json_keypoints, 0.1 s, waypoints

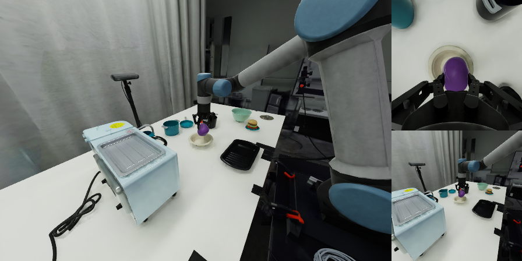R 633 -114 111, 0 1 -100, -70 -72 0, 49. Camera 298 508 469, 47 -74 -48, -85 -53 -2
{"arm": {"points": [633.0, -115.1, 231.5, 656.8, -89.5, 111.5, 608.5, -139.2, 111.4]}}

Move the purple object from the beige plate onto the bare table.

{"arm": {"points": [634.5, -114.4, 235.9, 645.2, -104.2, 115.9, 624.7, -125.2, 115.9]}}
